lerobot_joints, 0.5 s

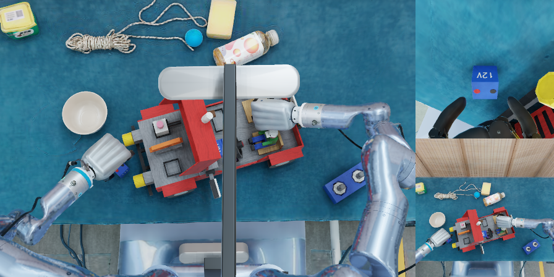R joints 64 -89 -12 -39 -132 63 -7, 450 -143 74, 21 -16 -96, -18 96 -20, 6, tips -26 101 103, -49 107 128, -53 87 95, -55 85 65, -70 83 53. L joints -26 -74 -1 -91 96 49 23, 300 242 53, -24 -25 -94, 73 -68 0, 49, tips 24 95 123, 45 131 140, 38 76 82, 48 75 63, 62 70 51. Camera 49 14 1346, 25 0 -97, 0 -100 0
{"right_j1.pos": 63.8, "right_j2.pos": -88.6, "right_j3.pos": -12.1, "right_j4.pos": -39.4, "right_j5.pos": -131.7, "right_j6.pos": 63.0, "right_j7.pos": -6.9, "right_grip.pos": 6, "right_thumb_x.pos": -26.4, "right_thumb_y.pos": 100.9, "right_thumb_z.pos": 103.0, "right_index_x.pos": -48.5, "right_index_y.pos": 107.1, "right_index_z.pos": 128.0, "right_middle_x.pos": -52.5, "right_middle_y.pos": 87.0, "right_middle_z.pos": 95.1, "right_ring_x.pos": -55.1, "right_ring_y.pos": 84.8, "right_ring_z.pos": 64.9, "right_little_x.pos": -70.4, "right_little_y.pos": 82.7, "right_little_z.pos": 53.0, "left_j1.pos": -26.4, "left_j2.pos": -74.0, "left_j3.pos": -1.1, "left_j4.pos": -90.9, "left_j5.pos": 95.8, "left_j6.pos": 48.6, "left_j7.pos": 22.7, "left_grip.pos": 51, "left_thumb_x.pos": 24.1, "left_thumb_y.pos": 95.2, "left_thumb_z.pos": 122.8, "left_index_x.pos": 44.9, "left_index_y.pos": 130.9, "left_index_z.pos": 140.4, "left_middle_x.pos": 38.2, "left_middle_y.pos": 76.0, "left_middle_z.pos": 82.4, "left_ring_x.pos": 48.2, "left_ring_y.pos": 74.7, "left_ring_z.pos": 63.3, "left_little_x.pos": 62.4, "left_little_y.pos": 70.2, "left_little_z.pos": 51.1}

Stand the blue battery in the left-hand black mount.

{"right_j1.pos": 63.8, "right_j2.pos": -88.6, "right_j3.pos": -12.1, "right_j4.pos": -39.4, "right_j5.pos": -131.7, "right_j6.pos": 63.0, "right_j7.pos": -6.9, "right_grip.pos": 0, "right_thumb_x.pos": -26.3, "right_thumb_y.pos": 100.9, "right_thumb_z.pos": 103.0, "right_index_x.pos": -48.5, "right_index_y.pos": 106.9, "right_index_z.pos": 127.8, "right_middle_x.pos": -52.5, "right_middle_y.pos": 87.0, "right_middle_z.pos": 95.1, "right_ring_x.pos": -55.1, "right_ring_y.pos": 84.8, "right_ring_z.pos": 64.9, "right_little_x.pos": -70.4, "right_little_y.pos": 82.7, "right_little_z.pos": 53.0, "left_j1.pos": -26.1, "left_j2.pos": -79.6, "left_j3.pos": -0.4, "left_j4.pos": -83.9, "left_j5.pos": 96.9, "left_j6.pos": 49.6, "left_j7.pos": 21.4, "left_grip.pos": 12, "left_thumb_x.pos": 22.1, "left_thumb_y.pos": 98.3, "left_thumb_z.pos": 118.1, "left_index_x.pos": 44.6, "left_index_y.pos": 121.9, "left_index_z.pos": 138.8, "left_middle_x.pos": 38.2, "left_middle_y.pos": 76.0, "left_middle_z.pos": 82.4, "left_ring_x.pos": 48.2, "left_ring_y.pos": 74.7, "left_ring_z.pos": 63.2, "left_little_x.pos": 62.3, "left_little_y.pos": 70.2, "left_little_z.pos": 51.0}
